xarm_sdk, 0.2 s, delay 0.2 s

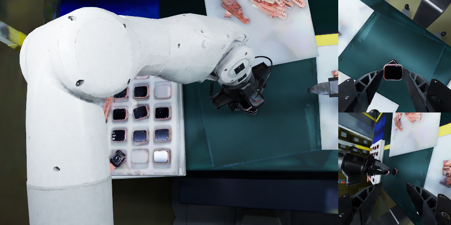R 348 -132 130, 7 80 -60, 19 -60 -78, 55. L 349 32 66, -17 -13 -98, -62 79 0, 43. Camera 155 -8 893, 18 28 -94, 5 -96 -27
right.set_servo_cartesian([347.8, -131.7, 129.6, -127.5, -11.3, 3.2])
right.set_gripper_position(585)
left.set_servo_cartesian([348.9, 31.9, 66.3, 179.9, -12.3, -142.0])
left.set_gripper_position(458)

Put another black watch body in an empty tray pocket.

right.set_servo_cartesian([345.5, -57.2, 114.1, -145.8, -26.6, 26.5])
right.set_gripper_position(580)
left.set_servo_cartesian([370.5, 143.4, 108.0, 179.7, -11.1, -158.5])
left.set_gripper_position(349)
